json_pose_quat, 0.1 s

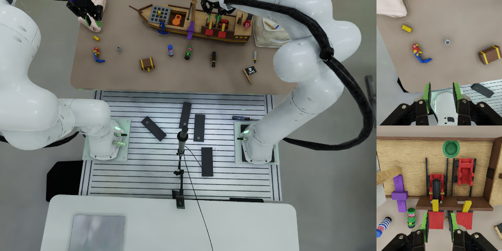R 511 -136 165, 2 2 -100, -12 -99 -2, 36. L 388 380 252, 0 0 -100, -17 -99 0, 38. Camera -240 -26 1003, 25 0 -97, 3 -100 1
{"right": {"position": [0.511, -0.136, 0.165], "rotation": [0.008, -0.998, 0.062, -0.007], "gripper": 0.036}, "left": {"position": [0.388, 0.380, 0.252], "rotation": [0.002, 0.996, -0.085, -0.001], "gripper": 0.038}}

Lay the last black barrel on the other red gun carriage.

{"right": {"position": [0.473, -0.144, 0.164], "rotation": [0.004, -0.998, 0.049, -0.038]}}
